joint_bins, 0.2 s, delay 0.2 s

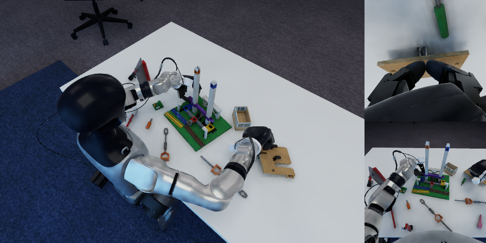R joints -47 -71 61 17 -38 2 -6, 385 -296 64, 29 -36 -89, 83 56 4, 0, tips -11 82 124, -10 90 122, -49 43 59. L joints -56 18 -35 27 23 40 -31, 397 41 63, -19 -51 -84, 98 -18 -10, 21, tips 7 67 126, 8 96 132, 46 40 57. Camera -106 -358 794, 43 39 -81, 67 -74 0

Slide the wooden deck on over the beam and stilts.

130 127 132 137 115 126 109 0 128 128 128 128 128 128 128 128 128 128 128 128 128 128 128 128 71 128 128 128 128 128 128 128 128 128
